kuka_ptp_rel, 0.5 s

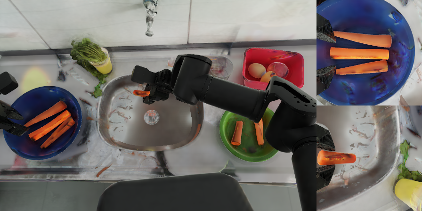R joints -60 -18 78 -83 -36 52 19, 492 73 124, 21 47 -86, 96 -26 10, 28. L joints -104 87 -115 -106 23 51 -63, 360 496 236, 0 -10 -100, -81 -58 6, 46. Camera 134 -6 958, 34 3 -94, -5 -100 -5

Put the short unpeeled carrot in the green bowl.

R: PTP_REL {A1 2.57, A2 -7.90, A3 -9.96, A4 -12.83, A5 -10.06, A6 14.79, A7 -10.76}
R: GRIP(0.0)
L: GRIP(46.1)
